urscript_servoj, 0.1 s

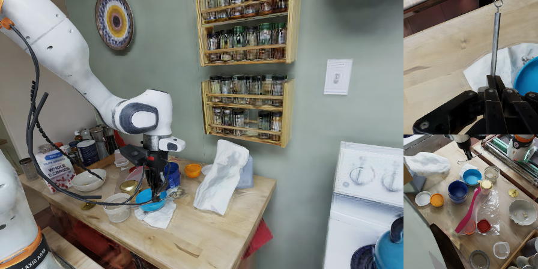R joints -8 -5 -10 -152 -6 134 7, 334 -125 98, -24 2 -97, 36 93 -7, 5. Camera -69 -608 546, 77 53 -37, 54 -84 -8
servoj([-0.1468, -0.0920, -0.1805, -2.6476, -0.1027, 2.3305, 0.1170])
rq_move(241)

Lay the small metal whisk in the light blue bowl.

servoj([-0.0773, -0.0561, -0.1224, -2.5597, -0.1009, 2.1762, -0.0140])
rq_move(254)
